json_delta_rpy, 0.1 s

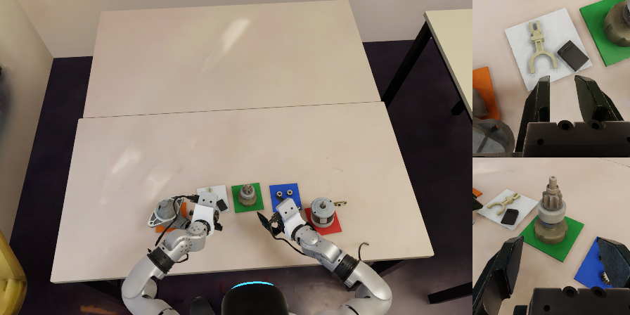R 352 -72 98, 76 55 -36, 58 -81 -1, 71. L 361 100 60, 64 -17 -75, -26 -96 -1, 24. Camera -18 41 1085, 48 -2 -88, -5 -100 0

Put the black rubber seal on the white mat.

{"left": {"position": {"x": -3.4, "y": -1.2, "z": 1.5}, "rotation": {"roll": -0.1, "pitch": -0.2, "yaw": -0.7}}}
